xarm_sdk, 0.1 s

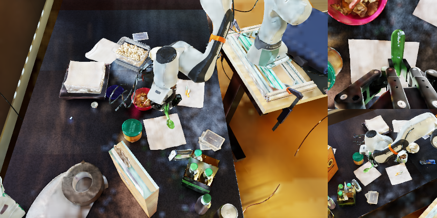R 606 196 89, 0 -1 -100, -100 6 0, 18. Camera 811 755 1016, -18 -51 -84, -95 32 1
arm.set_servo_cartesian([605.8, 195.9, 89.1, -179.9, -0.6, -93.4])
arm.set_gripper_position(176)

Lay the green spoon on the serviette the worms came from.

arm.set_servo_cartesian([623.6, 223.5, 60.9, -180.8, -3.9, -95.0])
arm.set_gripper_position(0)
